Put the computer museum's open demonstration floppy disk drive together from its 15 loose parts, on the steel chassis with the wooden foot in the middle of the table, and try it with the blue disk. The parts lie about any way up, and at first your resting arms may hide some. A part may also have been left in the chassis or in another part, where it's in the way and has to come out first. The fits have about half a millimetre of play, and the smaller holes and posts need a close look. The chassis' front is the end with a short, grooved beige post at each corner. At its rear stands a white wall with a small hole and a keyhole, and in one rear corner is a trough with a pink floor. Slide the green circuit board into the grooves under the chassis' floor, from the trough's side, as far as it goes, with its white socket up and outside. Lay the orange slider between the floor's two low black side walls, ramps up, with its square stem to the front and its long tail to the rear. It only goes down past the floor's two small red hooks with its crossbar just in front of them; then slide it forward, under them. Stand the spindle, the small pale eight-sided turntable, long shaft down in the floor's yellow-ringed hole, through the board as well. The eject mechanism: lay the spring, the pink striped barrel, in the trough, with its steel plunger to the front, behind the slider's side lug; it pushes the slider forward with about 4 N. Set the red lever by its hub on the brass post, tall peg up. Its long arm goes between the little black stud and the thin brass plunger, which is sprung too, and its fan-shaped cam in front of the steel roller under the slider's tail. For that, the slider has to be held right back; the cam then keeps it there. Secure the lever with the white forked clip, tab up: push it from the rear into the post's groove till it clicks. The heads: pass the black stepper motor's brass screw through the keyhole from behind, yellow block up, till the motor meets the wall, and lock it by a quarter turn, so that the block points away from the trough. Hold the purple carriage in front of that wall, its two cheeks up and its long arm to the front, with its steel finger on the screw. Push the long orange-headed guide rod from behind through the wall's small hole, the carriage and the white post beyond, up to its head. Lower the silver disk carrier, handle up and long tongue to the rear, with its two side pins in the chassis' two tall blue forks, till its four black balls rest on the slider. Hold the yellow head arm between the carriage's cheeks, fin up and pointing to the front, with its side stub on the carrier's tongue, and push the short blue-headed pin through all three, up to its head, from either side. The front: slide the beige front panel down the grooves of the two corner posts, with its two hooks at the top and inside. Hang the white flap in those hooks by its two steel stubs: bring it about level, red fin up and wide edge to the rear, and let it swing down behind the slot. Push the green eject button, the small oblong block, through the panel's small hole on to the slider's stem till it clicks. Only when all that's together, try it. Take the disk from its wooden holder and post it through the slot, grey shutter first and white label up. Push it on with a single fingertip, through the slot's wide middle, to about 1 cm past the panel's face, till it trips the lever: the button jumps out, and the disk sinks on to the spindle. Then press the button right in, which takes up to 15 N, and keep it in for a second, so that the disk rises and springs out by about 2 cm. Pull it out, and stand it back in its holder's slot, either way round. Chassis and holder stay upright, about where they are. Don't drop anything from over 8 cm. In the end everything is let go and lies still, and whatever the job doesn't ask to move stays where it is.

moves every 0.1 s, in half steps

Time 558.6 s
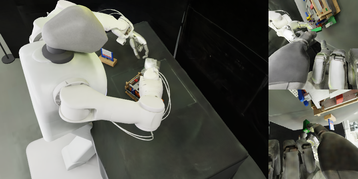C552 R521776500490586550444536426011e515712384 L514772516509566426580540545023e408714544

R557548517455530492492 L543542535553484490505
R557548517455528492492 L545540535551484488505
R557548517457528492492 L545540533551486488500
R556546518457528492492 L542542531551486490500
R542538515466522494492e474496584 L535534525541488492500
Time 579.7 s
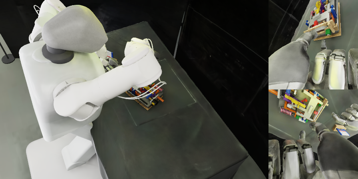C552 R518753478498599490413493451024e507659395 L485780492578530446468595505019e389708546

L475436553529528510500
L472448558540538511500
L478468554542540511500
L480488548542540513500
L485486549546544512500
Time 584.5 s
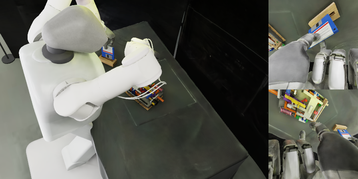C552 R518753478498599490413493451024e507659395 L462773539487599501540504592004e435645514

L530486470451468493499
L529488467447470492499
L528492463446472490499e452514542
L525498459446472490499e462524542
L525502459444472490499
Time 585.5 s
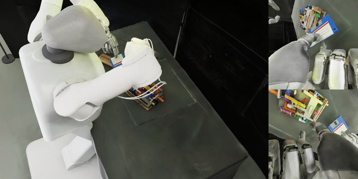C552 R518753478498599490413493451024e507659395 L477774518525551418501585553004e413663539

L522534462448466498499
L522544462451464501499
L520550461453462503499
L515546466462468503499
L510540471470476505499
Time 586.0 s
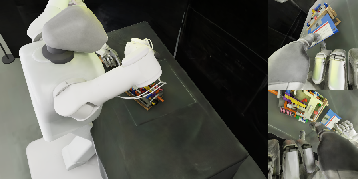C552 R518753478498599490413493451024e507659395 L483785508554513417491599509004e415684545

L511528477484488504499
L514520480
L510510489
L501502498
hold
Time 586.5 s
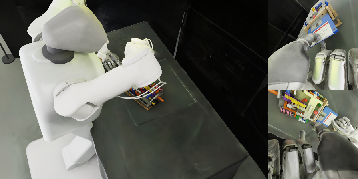C552 R518753478498599490413493451024e507659395 L485789504558508419489599502004e419689545

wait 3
L503500497
L505500497
L505500495
L505502495499500502499
L503502497
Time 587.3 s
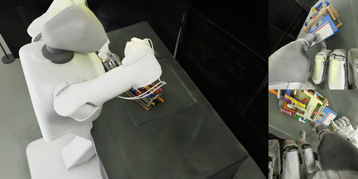C552 R518753478498599490413493451024e507659395 L487789503558508419488599502004e420689544

L501500498
L503500495
L504500493
L505500495
L505500495
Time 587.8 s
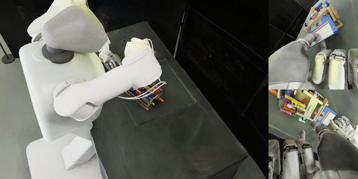C552 R518753478498599490413493451024e507659395 L488789502558508419488599501004e420689544

L505500495
L505500495
L505500495
L505500495
L505500495
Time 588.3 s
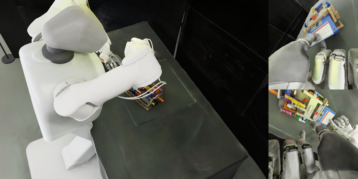C552 R518753478498599490413493451024e507659395 L489789501558508419488599501004e422689544

L505500495
L505500495
L505500495
L505500495
L505500495
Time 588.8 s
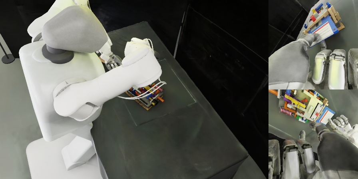C552 R518753478498599490413493451024e507659395 L490789499558508419488599501004e423689543

L505500495
L505500495
L503500497
hold
hold
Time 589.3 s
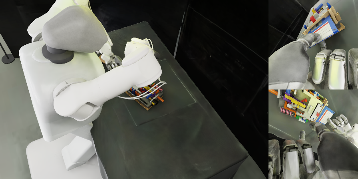C552 R518753478498599490413493451024e507659395 L491789499558508419488599501004e423690543

hold
hold
L508500492
L517500484
L516500482
L517500484
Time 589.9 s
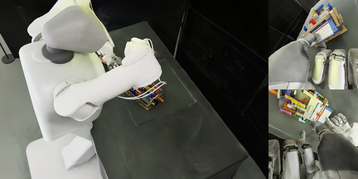C552 R518753478498599490413493451024e507659395 L494789496558508419488599501004e426690542

L517500484
L516500482
L518500481
L518500481
L510500489
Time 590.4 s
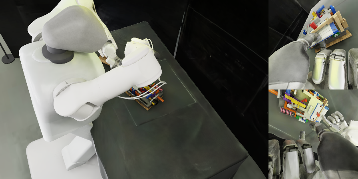C552 R518753478498599490413493451024e507659395 L499789491558508419488599501004e430691540

hold
hold
hold
L500500500500500500520
L500500500500500500520
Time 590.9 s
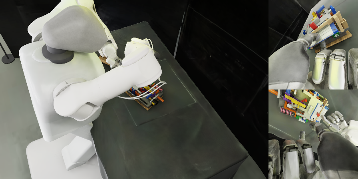C552 R518753478498599490413493451024e507659395 L499789491558508419488599501012e430691540

L500500500500500500511
hold
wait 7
L490500511
L480500519
L475500524500500500512
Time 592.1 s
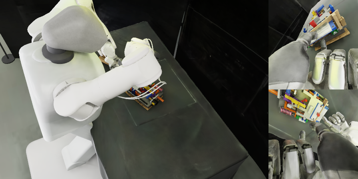C552 R518753478498599490413493451024e507659395 L496789494558508419488599501021e428691541

L471500527500500500512
L481484517492500502523
L491466504484502504519
L494458501482502504533
L495456503482500504527
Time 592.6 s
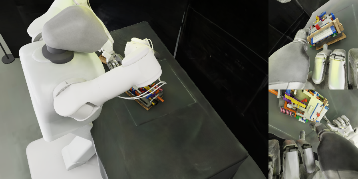C552 R518753478498599490413493451024e507659395 L492782497557501418485598491065e422687543

L495462503486500503512
L494470501488500503500
L503484493492500502500
L511498487
L508502492
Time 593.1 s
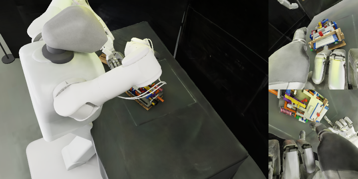C552 R518753478498599490413493451024e507659395 L493777495557496418484597483071e420686544

hold
hold
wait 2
L503500495
L508500490
L510500489
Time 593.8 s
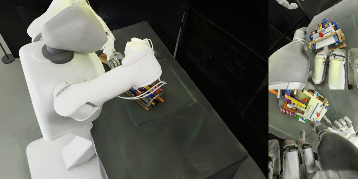C552 R518753478498599490413493451024e507659395 L494777494557496418483597483071e421686544

L510500491
L510500491
L510500489
L510500489
L510500489
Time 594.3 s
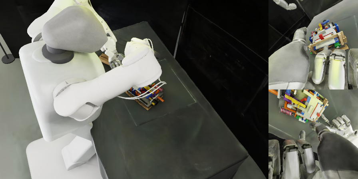C552 R518753478498599490413493451024e507659395 L497777491557496418483597484071e424686543

L510498489
L510498489
L512500489
L512500489
L510500489
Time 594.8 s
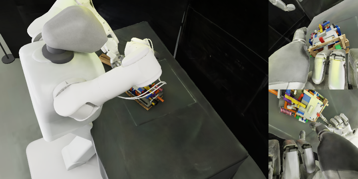C552 R518753478498599490413493451024e507659395 L500777489557496418483597484071e426687542

L510500489
L507500494
hold
hold
hold
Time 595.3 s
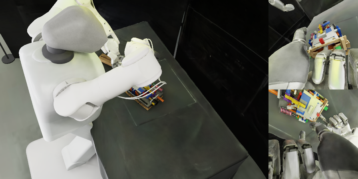C552 R518753478498599490413493451024e507659395 L500777488557496418483597484071e427687541

L493498506
L487498513
L485500516
L485500514
L492500508
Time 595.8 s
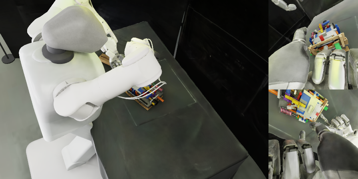C552 R518753478498599490413493451024e507659395 L498777491557496418484597483071e424686542

hold
hold
hold
L485500514
L469500528
L461512526509500510486
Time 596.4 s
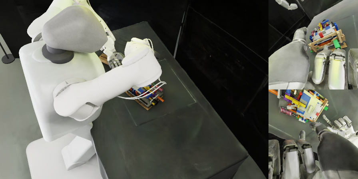C552 R518753478498599490413493451024e507659395 L493778494557498418482597485068e422685543

L457522516517498521486
L469526497525496527480
L481530480528496531486
L492528473522498526500
L498524472520498522500
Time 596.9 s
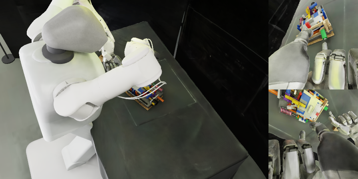C552 R518753478498599490413493451024e507659395 L487785491556529423458591504044e425679541

L505512478511498512500
L514502482e510508498
L508502492
hold
hold
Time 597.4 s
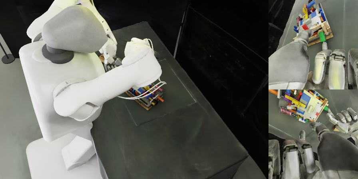C552 R518753478498599490413493451024e507659395 L489786488556533424456590506044e428679540

hold
L503500497
L506500492
L508500492
L510500491
L510500489
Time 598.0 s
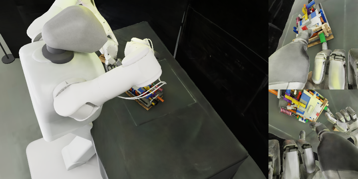C552 R518753478498599490413493451024e507659395 L490786487556534424455589507044e430680539

L512498489
L512498489
L512498489
L512496489
L512498489
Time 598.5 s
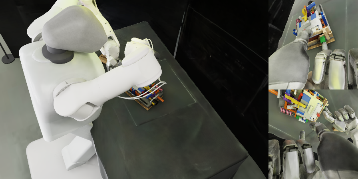C552 R518753478498599490413493451024e507659395 L493786484556534424455589507044e432680538

L508498492
L503498495
hold
L501498498
L501498498
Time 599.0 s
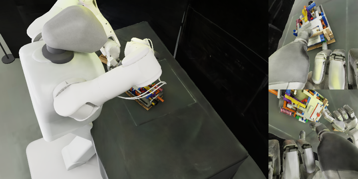C552 R518753478498599490413493451024e507659395 L493786484556534424455589507044e432681538

L501498498
L501498498
L503498497
L503498497
L501496498
L501496498
L501498498
L503498497
L503498497
L501498498
L501496498
L503496497
L504498499
hold
L501496498
L501496498
L503498497
L503498497
L503498497
L504498499
L487496513
L472496529
L484504537503476485494
L500508535506454472494
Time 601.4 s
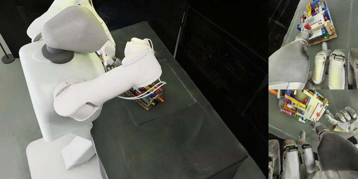C552 R518753478498599490413493451024e507659395 L490786490567529432463593503040e426684541

L511512528507444468488
L521512522506442466490
L521512512507448470492
L524512505506452472495e429648504
L515508501503474485500e423614506
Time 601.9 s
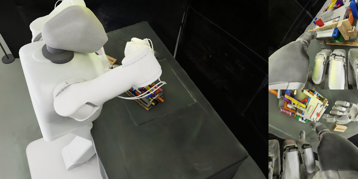C552 R518753478498599490413493451024e507659395 L497788492595508471490600497022e419705544

L496510519503486497500e455548502
L497504505
hold
hold
L504498489
L509496477500500498500
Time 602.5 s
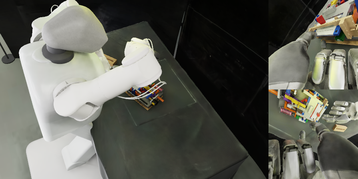C552 R518753478498599490413493451024e507659395 L497789492596508474492600498022e413713544

L509500484498500499496
L508502492
L513500495
L514502497e492520494
L507500496500500500493e485522495
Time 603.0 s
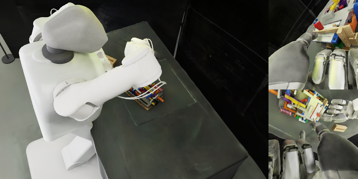C552 R518753478498599490413493451024e507659395 L500789490596507474492600497015e411718542

L498502500500500502493
L500500500
hold
L500500500500500500491e485516497
L500500500500498500490e481518496
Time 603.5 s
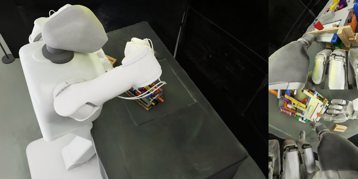C552 R518753478498599490413493451024e507659395 L500788490596507474492600498004e409720542

L498504500
hold
L485498516
L468500532
L463500537
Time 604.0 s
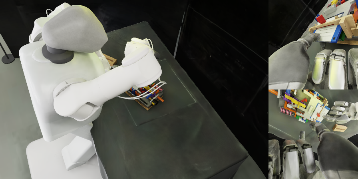C552 R518753478498599490413493451024e507659395 L496789494596507474492600497004e403718543

L465500537
L465500537e443490503
L465500537e443490501
L463504537
L467500534
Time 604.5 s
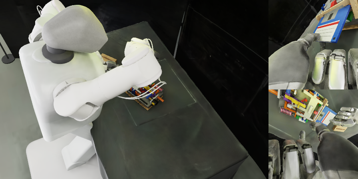C552 R518753478498599490413493451024e507659395 L486789504596507475492600497004e392713545

L482500521
L496500507
hold
hold
L493470512508506500499
L487440522515510501499
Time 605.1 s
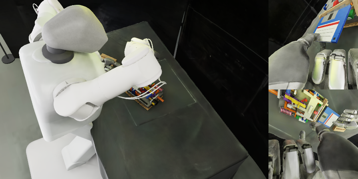C552 R518753478498599490413493451024e507659395 L484784506596509472491600501004e386709545

L480432536530516503499
L473432543540522505499
L475458543547524508499
L478482538551528509499
L478490536549530507499
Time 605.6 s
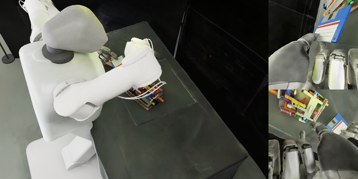C552 R518753478498599490413493451024e507659395 L477773515585529456492590543004e373698543

L478492538549528507499
L478492536551528507499
L478492536551528507499
L480492536551528509499
L480490536551528507499
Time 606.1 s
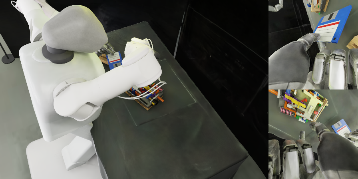C552 R518753478498599490413493451024e507659395 L471771524569556455505559580004e365694540

L477492534549528507499
L477492534549528509499
L478492536551528507499
L478492536551530507499
L476500538549528507499
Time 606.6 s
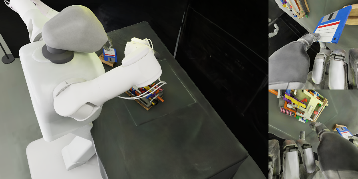C552 R518753478498599490413493451024e507659395 L465769532553579470528518594004e359690536

L473508541547528508499
L474522539536522506499
L476534536525514502499
L488520519513506501499
L499502504
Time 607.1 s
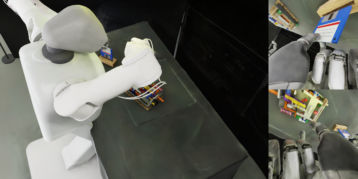C552 R518753478498599490413493451024e507659395 L460775540546587483541497591004e359689536

L502496501
L501496504
L501498504
hold
hold
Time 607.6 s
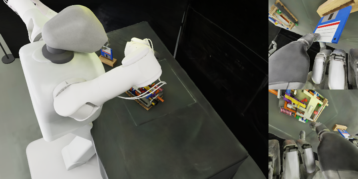C552 R518753478498599490413493451024e507659395 L460775540546587483541496591004e359689536

hold
L500502500
L500506500
L500508500500498500499
L500508498
L500504500
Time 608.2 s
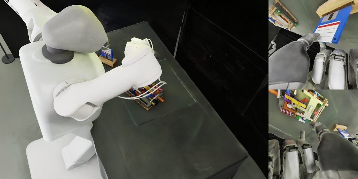C552 R518753478498599490413493451024e507659395 L460776540546587484540496591004e360689536

L500504500
L500506500
L500508500
L500508500
L500508500
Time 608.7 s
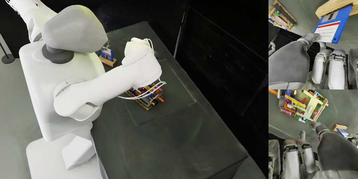C552 R518753478498599490413493451024e507659395 L460777540546587484540496592004e360690537

L500508500
L500508498
L500506498
L500506500
L500506500
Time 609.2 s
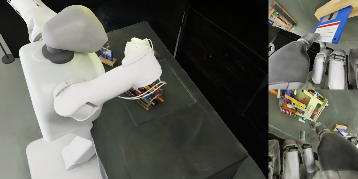C552 R518753478498599490413493451024e507659395 L460779540546587484540496592004e361691537

L500506500
L500508500
L500508498
L500508498
L500508500
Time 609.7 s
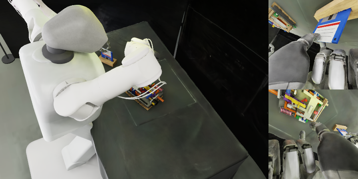C552 R518753478498599490413493451024e507659395 L460781540546587484540496592004e362691538

L500508500
L500508500
L500506500
hold
hold
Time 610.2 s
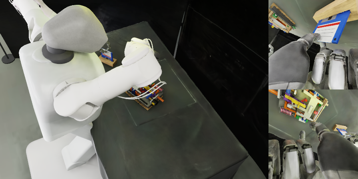C552 R518753478498599490413493451024e507659395 L460782540546587484540496592004e363692539

hold
hold
L500500500500498500520
L500500500500498500520
L500500500500500500511
hold
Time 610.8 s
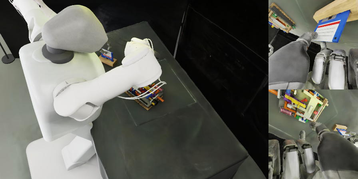C552 R518753478498599490413493451024e507659395 L460782540546587484540496592018e363692538

hold
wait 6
L496486501
L490472502
L489466505
L489466505
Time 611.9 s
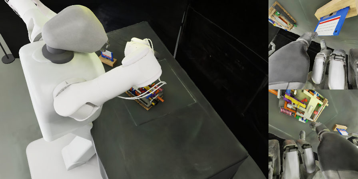C552 R518753478498599490413493451024e507659395 L458777540546587484540496592018e359689536

L495454503
L500440502
L500442502
L499448502
L500470502
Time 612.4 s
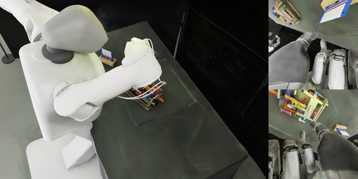C552 R518753478498599490413493451024e507659395 L458763540546587484540496592018e352684530

L500492502
hold
hold
hold
hold
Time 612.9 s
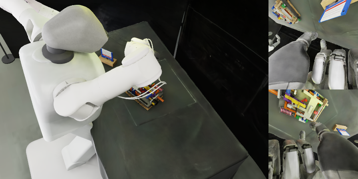C552 R518753478498599490413493451024e507659395 L458763540546587484540496592018e351683529

hold
hold
hold
hold
hold
